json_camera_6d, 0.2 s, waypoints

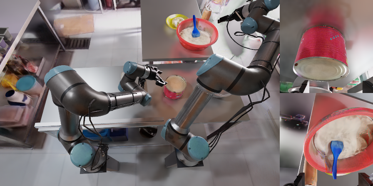R 568 -491 1038, -25 -15 96, -95 25 -20, 88. L 167 -103 1059, 75 13 65, -29 -83 49, 88. Camera 1056, -2 -48 -88
{"right": {"position": [0.568, -0.491, 1.038], "rotation": [0.211, 0.955, 0.209, -0.946, 0.253, -0.204], "gripper": 0.088}, "left": {"position": [0.167, -0.103, 1.059], "rotation": [-0.602, 0.550, 0.579, -0.287, -0.826, 0.486], "gripper": 0.088}}

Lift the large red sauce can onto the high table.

{"right": {"position": [0.568, -0.491, 1.037], "rotation": [0.211, 0.955, 0.209, -0.945, 0.253, -0.205], "gripper": 0.088}, "left": {"position": [0.158, -0.082, 1.051], "rotation": [-0.614, 0.498, 0.613, -0.222, -0.854, 0.471], "gripper": 0.087}}
